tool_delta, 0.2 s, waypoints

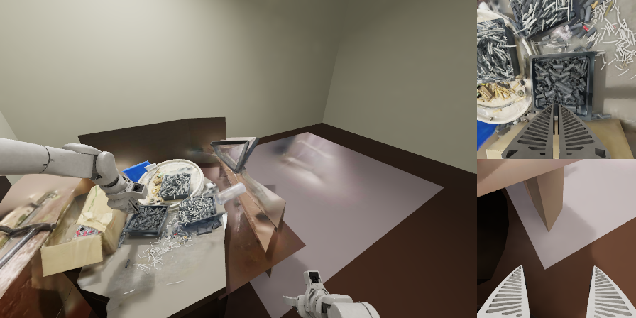R 242 850 391, -2 87 50, 100 2 0, 119. L -441 591 608, -8 92 38, -1 38 -93, 7. Base. Camera 698, 0 49 87, 100 0 0

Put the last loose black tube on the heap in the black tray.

R500500500 L499500501500500500499 B500500500
